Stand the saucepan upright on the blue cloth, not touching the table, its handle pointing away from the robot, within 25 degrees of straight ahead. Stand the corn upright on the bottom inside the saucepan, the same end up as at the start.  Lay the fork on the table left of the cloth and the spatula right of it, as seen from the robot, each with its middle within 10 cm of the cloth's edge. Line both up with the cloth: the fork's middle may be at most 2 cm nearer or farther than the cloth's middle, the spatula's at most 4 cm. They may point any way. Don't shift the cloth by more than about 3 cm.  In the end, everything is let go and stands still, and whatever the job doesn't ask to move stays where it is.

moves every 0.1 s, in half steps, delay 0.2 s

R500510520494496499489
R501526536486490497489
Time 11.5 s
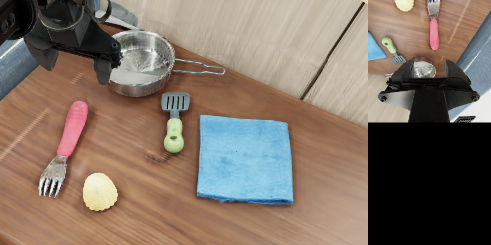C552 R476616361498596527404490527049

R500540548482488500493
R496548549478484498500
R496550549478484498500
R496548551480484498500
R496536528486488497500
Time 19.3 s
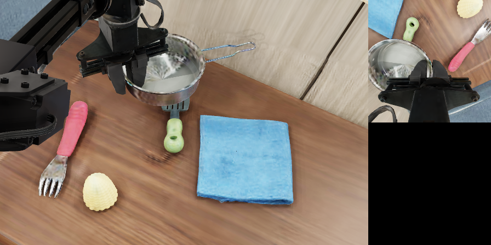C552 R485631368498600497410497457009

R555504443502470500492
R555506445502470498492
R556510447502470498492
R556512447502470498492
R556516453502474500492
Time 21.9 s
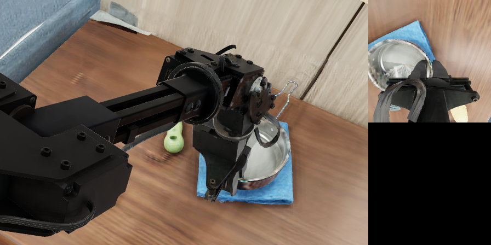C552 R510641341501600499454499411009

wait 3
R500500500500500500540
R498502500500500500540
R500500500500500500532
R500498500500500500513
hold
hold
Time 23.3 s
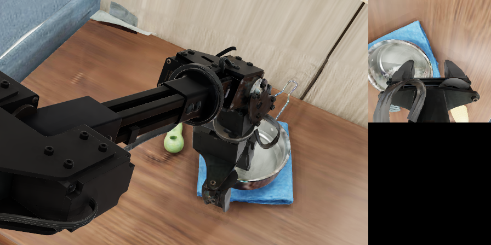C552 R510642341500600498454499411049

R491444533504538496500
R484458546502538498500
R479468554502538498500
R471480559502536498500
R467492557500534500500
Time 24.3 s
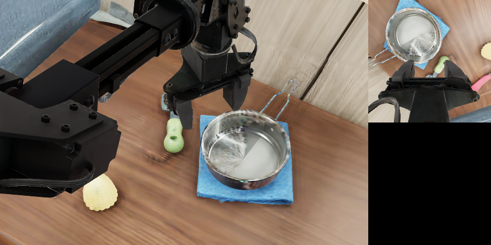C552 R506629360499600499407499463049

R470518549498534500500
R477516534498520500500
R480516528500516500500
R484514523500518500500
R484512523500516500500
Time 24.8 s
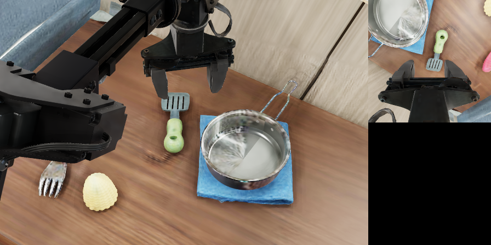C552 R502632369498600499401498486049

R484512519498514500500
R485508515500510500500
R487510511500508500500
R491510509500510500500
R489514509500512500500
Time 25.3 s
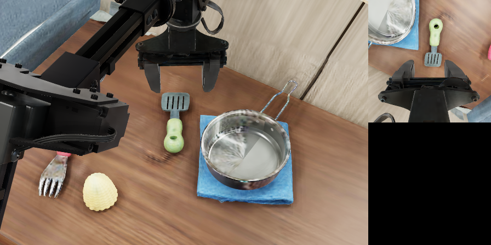C552 R501635373498600499400498498049

R491514511500510500500
R491508509
R493502509
R493498507
R493500507
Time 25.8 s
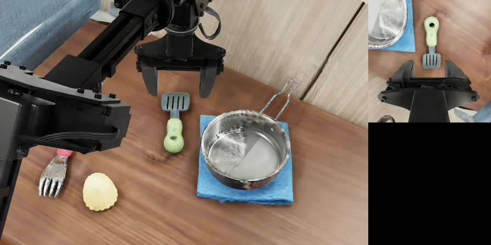C552 R501638373497600498400497505049

R493500507
R493500507
R494498503
hold
hold
hold
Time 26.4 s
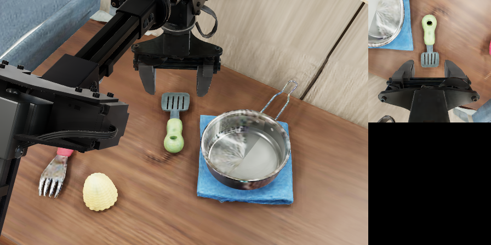C552 R500638374497600498400498505049

hold
R500510500
R500518500
R500522498
R500522496
R499524494
R500522496
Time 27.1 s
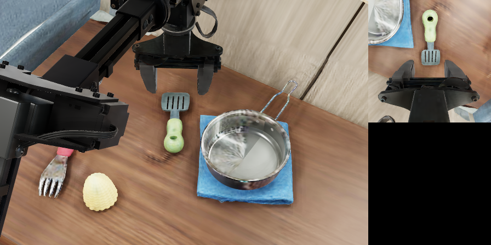C552 R500639375499600501400499505049

R500520496498498502500
R499520494
R499514494
R500510496
R500506498
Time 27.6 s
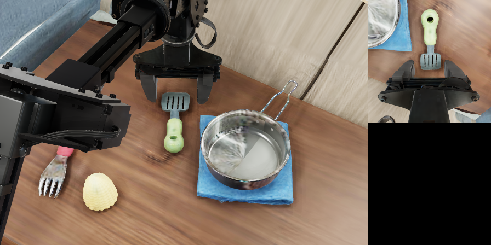C552 R500642375499600500400499505049

R500504496
R500504496
R502504498
hold
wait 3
R502500498498500500460
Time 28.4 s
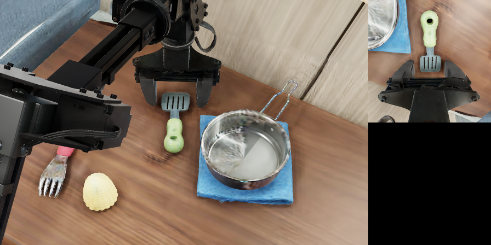C552 R500643374498600500400498505049

R502502498498500500460
R500502500500500500465
R500500500500500500467
R500500500500500500467
R500500500500500500467
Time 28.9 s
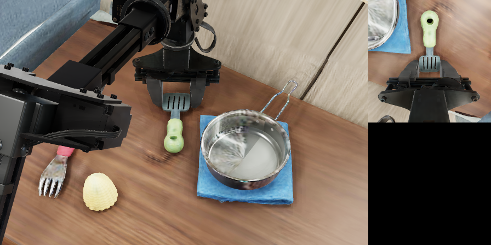C552 R500644374498600499400498505033

R500476498
R500448500
R500436502
R503430506
R503452506
R500476504
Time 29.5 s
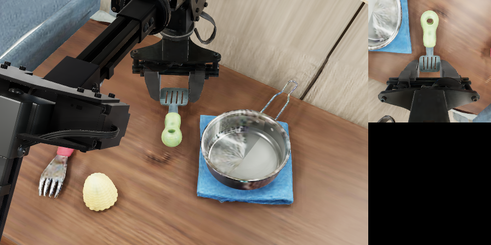C552 R500638373497600496400497505033

R500490500
R500490500
R500490500
R500490502
R500492500
hold
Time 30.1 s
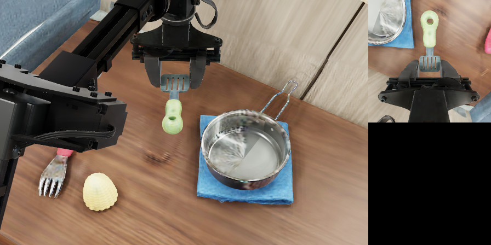C552 R500634374497600498400497505033

hold
hold
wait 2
R515484491500506500490
R529468481500512500490
R546470474502516500490
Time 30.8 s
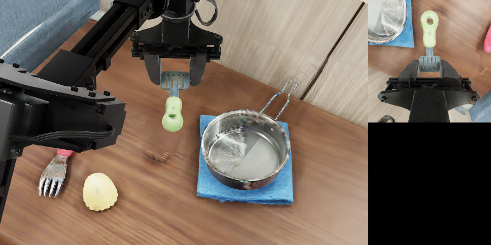C552 R500633374497600498400498505033

R561478467502520498490
R571488460500522498490
R571494458500522500490
R568500456500522500490
R568506456500522500490
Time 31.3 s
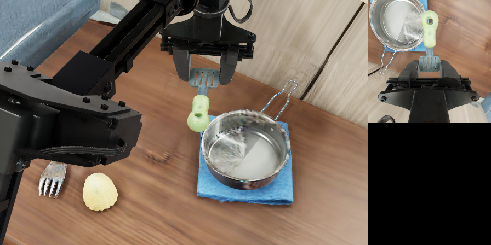C552 R512627367498600500401498516033

R569508458500520500490
R567508458500520500490
R567512458500520500490
R567516458500520500490
R565522458500520500490
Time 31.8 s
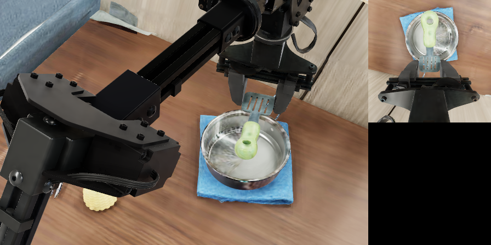C552 R525627358498600499405498530033

R565524458500518500490
R567528458500520500490
R565530460500520500490
R557538465500518500490
R548538470500516500490
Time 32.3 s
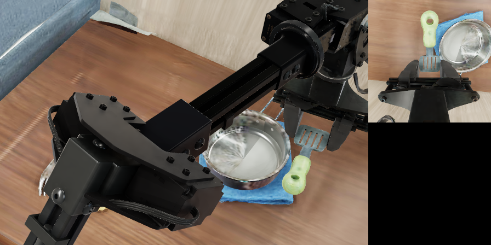C552 R540631348497600499410498543033

R538534477500514500490
R523534486500510500490
R513534493500508500490
R508534495500506500490
R506530495
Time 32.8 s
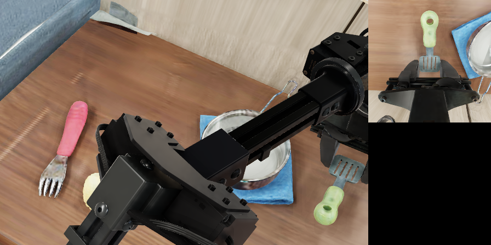C552 R548637343498600499413499550033

R506520495
R504520496
R504522496
R504526496
R503526494498506502490
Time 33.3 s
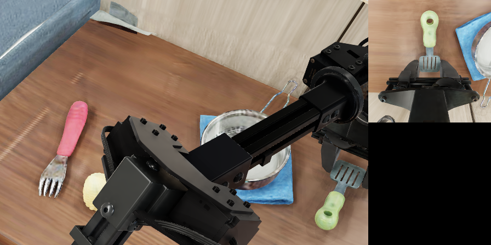C552 R549640344499600500414499550033

R504522496
R504514496
R502510496
R504508498
R506508497
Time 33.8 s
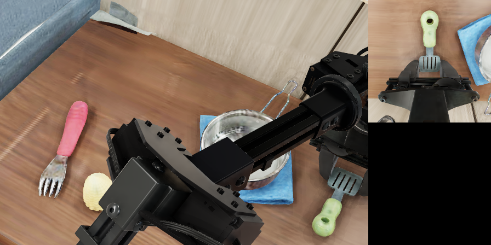C552 R549643343498600499414499551033

R504508496
R502506496
R502502498
hold
R502502500500500500514
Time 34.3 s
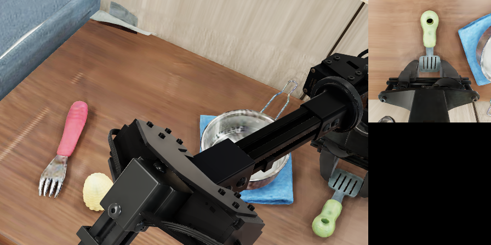C552 R549644343498600500415499552033

R502502500500500500512
R500502498500500500511
hold
hold
hold
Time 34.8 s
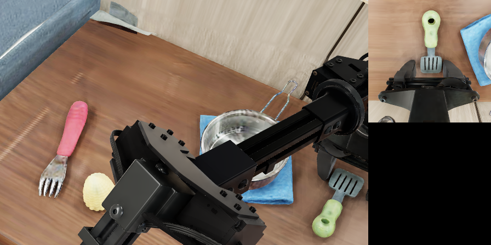C552 R550644343499600500415499553044

hold
R498470502
R500444502
R486434503500498500500
R477426510502494498500
R453444514502490498500
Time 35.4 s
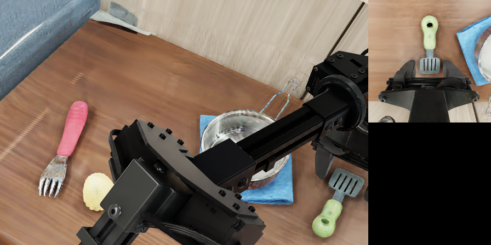C552 R549641342497600498415498553044

R439460517502490498500
R424474525500488500500
R422476529502488498500
R422482527502488498500
R420484525502488498500
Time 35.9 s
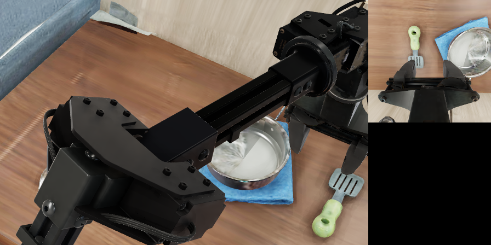C552 R538631343497600498413498549044

R420488525502488498500
R420490525502488498500
R420494523502488500500
R420494523502488500500
R420498523502488498500
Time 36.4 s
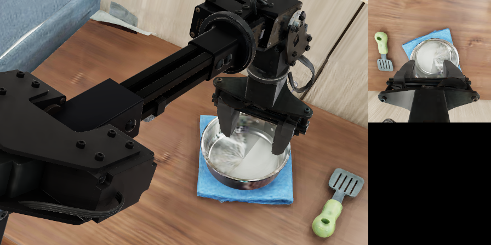C552 R519629349497600499409497542044

R420498523502488498500
R418500523500488500500
R420500523502488498500
R418504521502486498500
R418506521500486500500
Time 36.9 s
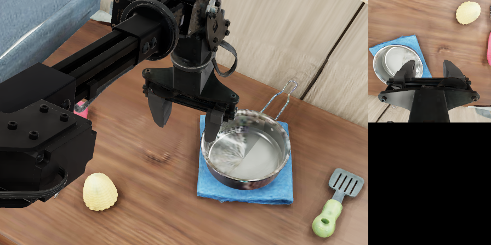C552 R503630353497600499407497537044

R419508519500486500500
R419510519502486498500
R425512517502488498500
R433510516500488498500
R447508513500490498500
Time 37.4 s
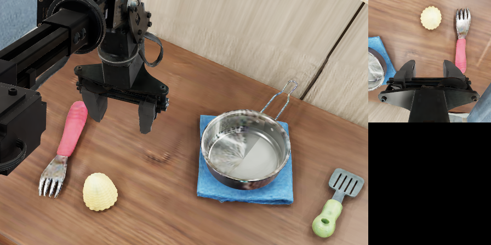C552 R485633357497600499404497529044

R459512510500492500500
R466512507500494500500
R470514505
R474512504500496500500
R478512502
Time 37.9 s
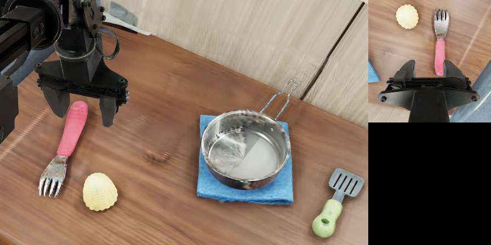C552 R475634360497600500403497525044

R482512502498496498500
R482516502
R484516501498496500500
R486514501
R490510501
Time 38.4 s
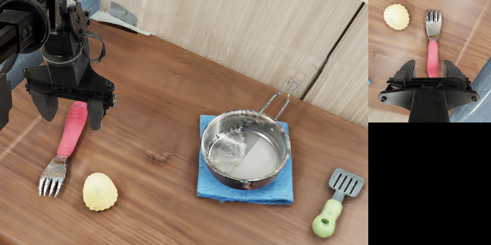C552 R471637361497600500403497523044

R492506501
R492506501
R494504501
R494502501
R492502501
R496504498
hold
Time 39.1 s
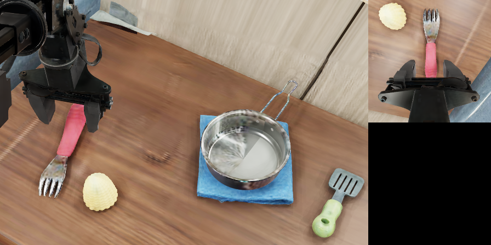C552 R471638361497600499403497522044

hold
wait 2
R500512500
R500520500500498500500
R500524498
R500518500
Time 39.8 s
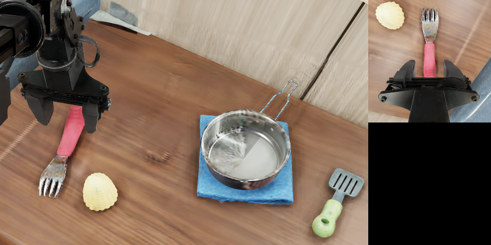C552 R470640361497600500402497522044

R500516500500496500500
R498514500
R498514500
R500514500
R500510500
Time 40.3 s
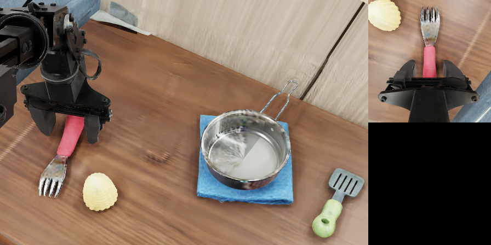C552 R470643361497600499402497522045

hold
hold
hold
R500500500500498500460
R500500500500498500460
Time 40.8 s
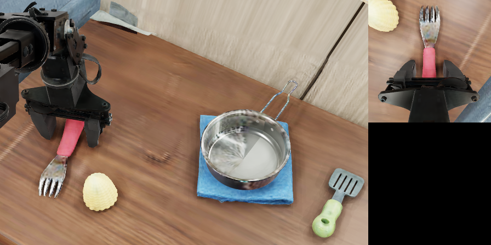C552 R470645361497600499402498522045

R500500500500498500469
R500500500500498500479
R500500500500500500479
R500500500500500500479
R500474500
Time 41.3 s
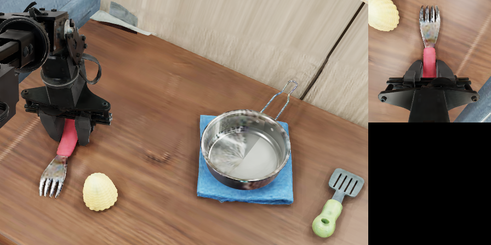C552 R470645361497600499402498521022

R500448500500502500490
R510440505502508500490
R521438512504514500490
R519458510504510500490
R510480505502506500490
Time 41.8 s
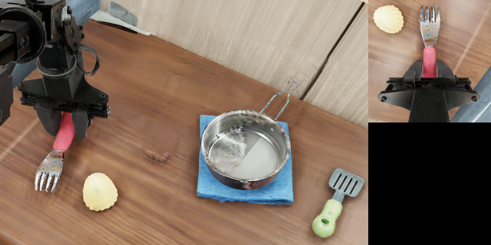C552 R470640360497600497402498521022

R508490501
R508490501
R506490501
R508490501
R506494499
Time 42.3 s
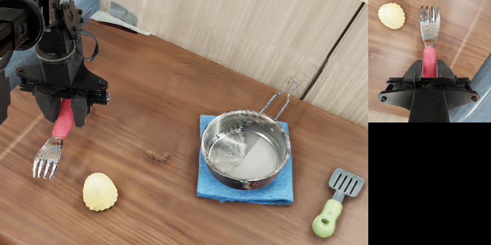C552 R470637361497600497402498522022

R504496502
hold
hold
hold
hold
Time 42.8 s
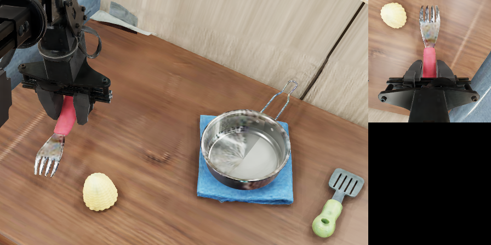C552 R471636362497600498403497523022

R521488508500508500490
R544478516500516500490
R562488525502518500490
R572504524500520500490
R572522522496520500490
R572530524496520500490
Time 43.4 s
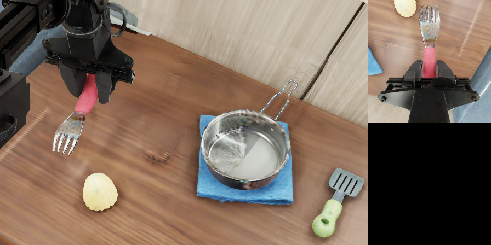C552 R479630366498600501405497532022

R564540521498518500490
R551544514498516500490
R539540509496512500490
R523538508498508500490
R514538505498508502490
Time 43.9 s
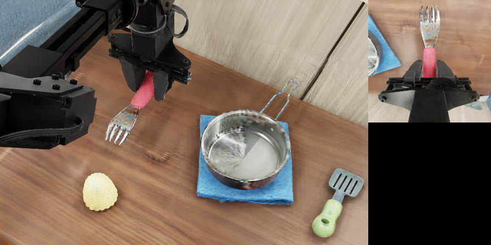C552 R495636370498600501411498546022

R508534503498506502490
R508530501498504500490
R506522503
R502520504
R500522502500502500490
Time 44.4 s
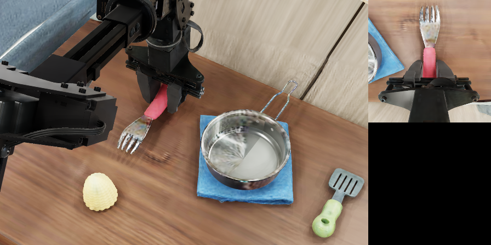C552 R498642371497600498414498551022

R500524500
R500526500
R500520500
R500514498
R498510498
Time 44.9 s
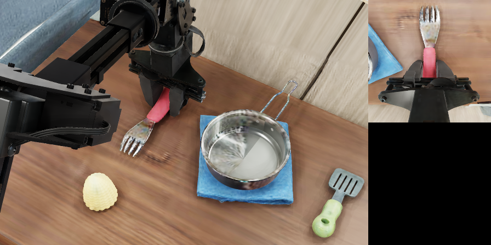C552 R499645371498600499415498552022

R500508500
R500508502
R500508502
R500508500
R500508498
R500506500
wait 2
